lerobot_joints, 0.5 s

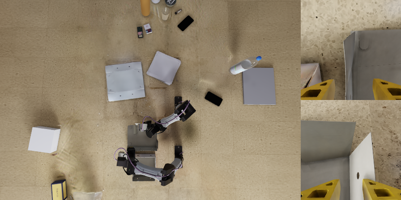R joints 39 91 42 0 28 28, 341 -56 70, 75 0 -66, 0 -100 1, 22. L joints -7 117 101 -63 7 -9, 427 158 109, 17 -13 -98, 1 -99 14, 39. Camera 264 -196 1237, 0 -8 -100, -100 -1 0
{"right_j1.pos": 38.8, "right_j2.pos": 90.9, "right_j3.pos": 41.8, "right_j4.pos": 0.4, "right_j5.pos": 28.2, "right_j6.pos": 27.5, "right_grip.pos": 24, "left_j1.pos": -7.4, "left_j2.pos": 116.7, "left_j3.pos": 100.5, "left_j4.pos": -63.5, "left_j5.pos": 6.5, "left_j6.pos": -9.0, "left_grip.pos": 42}

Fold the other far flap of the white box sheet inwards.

{"right_j1.pos": 38.7, "right_j2.pos": 90.8, "right_j3.pos": 42.1, "right_j4.pos": -0.5, "right_j5.pos": 28.0, "right_j6.pos": 27.7, "right_grip.pos": 0, "left_j1.pos": -7.9, "left_j2.pos": 124.9, "left_j3.pos": 104.1, "left_j4.pos": -58.9, "left_j5.pos": 8.4, "left_j6.pos": 6.0, "left_grip.pos": 27}
